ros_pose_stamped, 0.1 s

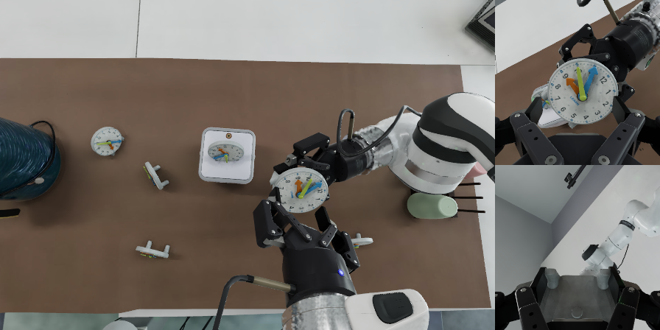R 487 -59 342, -38 91 19, -76 -19 -62, 69. L 462 -79 380, 67 -2 -75, -35 -89 -29, 86. Camera 467 7 765, 14 -1 -99, 0 -100 1
right_pose: {position: {x: 0.4869, y: -0.0585, z: 0.3425}, orientation: {x: -0.617, y: 0.156, z: 0.461, w: 0.618}}
right_gripper: {position: 0.0694}
left_pose: {position: {x: 0.4624, y: -0.0794, z: 0.3799}, orientation: {x: -0.907, y: 0.222, z: -0.349, w: 0.073}}
left_gripper: {position: 0.0859}

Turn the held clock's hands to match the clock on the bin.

right_pose: {position: {x: 0.4869, y: -0.0585, z: 0.3430}, orientation: {x: -0.616, y: 0.156, z: 0.461, w: 0.619}}
right_gripper: {position: 0.0483}
left_pose: {position: {x: 0.4673, y: -0.0860, z: 0.3768}, orientation: {x: -0.905, y: 0.233, z: -0.351, w: 0.066}}
